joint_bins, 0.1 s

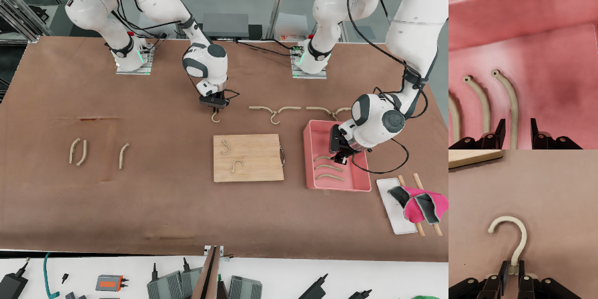R joints 59 30 1 -119 -18 151 86, 309 -18 19, 14 -3 -99, -19 -98 0, 17. L joints 5 23 -2 -125 5 148 102, 563 550 49, -1 1 -100, -97 25 1, 35. Camera 839 27 932, -32 0 -95, -1 100 0

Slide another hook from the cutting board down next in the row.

128 128 128 128 128 128 128 0 129 128 127 128 127 128 129 103
